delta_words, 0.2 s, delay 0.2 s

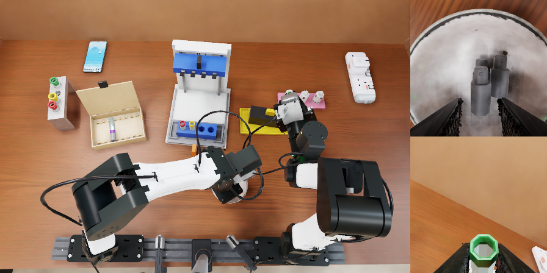R 245 712 447, -4 7 100, 89 -46 6, 17. L 56 836 214, 13 99 7, 51 0 -86, 28. Camera 886, 0 91 41, 100 0 0

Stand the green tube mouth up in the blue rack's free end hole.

R right 0 tipaway 0 close 17 L left 1 up 111 away 56 tipaway 1 ccw 5 tipright 5 open 48
